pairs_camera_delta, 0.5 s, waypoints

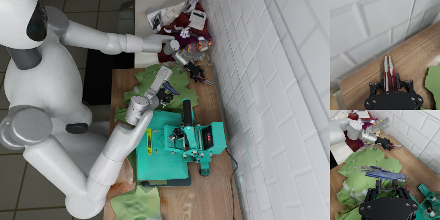R 6 -77 924, 39 -32 86, 86 47 -22, 35. L 215 -189 1252, 72 60 35, -47 79 -40, 29. Camera 1054, 0 -46 -89

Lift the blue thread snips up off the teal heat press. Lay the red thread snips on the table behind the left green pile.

R: position x=+1 y=-2 z=-4 rotation rx=+0.0 ry=+0.6 rz=-0.3 grip=-13 | L: position x=+0 y=-1 z=+1 rotation rx=-0.1 ry=-0.2 rz=-0.1 grip=-13
